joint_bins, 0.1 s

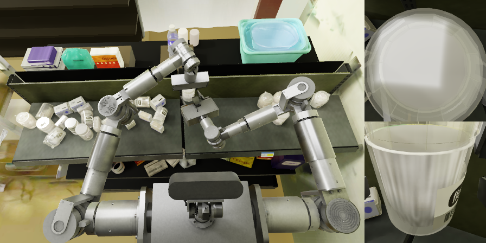R joints 8 98 -17 -102 17 83 108, 545 10 182, 91 34 -24, 35 -94 0, 79. L joints -16 106 -10 -43 102 -96 117, 560 19 219, 33 3 -94, 9 -100 0, 62. Camera -47 39 1086, 45 1 -89, -2 -100 -2

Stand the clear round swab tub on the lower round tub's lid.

128 128 128 130 128 126 127 253 128 128 128 128 128 128 128 181
